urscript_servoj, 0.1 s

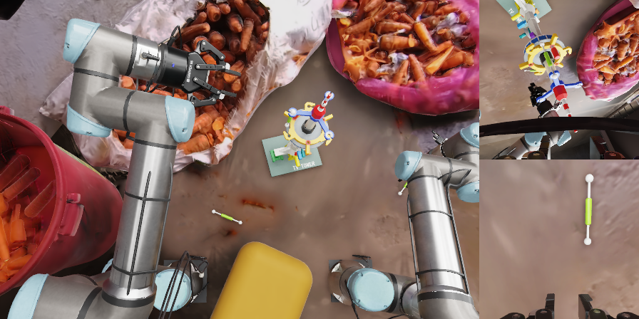R joints -101 -85 -117 -82 97 -149, 333 -462 162, -21 17 -96, -68 -73 2, 26. L joints 79 -92 75 -91 -147 -268, 472 107 594, -1 -86 -51, 92 -21 33, 41. Camera 139 92 1265, 24 0 -97, 0 -100 0
servoj([-1.7611, -1.4758, -2.0442, -1.4316, 1.6962, -2.5944]) # right
rq_move(180) # right
servoj([1.3726, -1.6066, 1.3151, -1.5879, -2.5711, -4.6729]) # left
rq_move(137) # left

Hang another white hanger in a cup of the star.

servoj([-1.9557, -1.8521, -1.8552, -1.4547, 1.7274, -2.8321]) # right
rq_move(179) # right
rq_move(138) # left
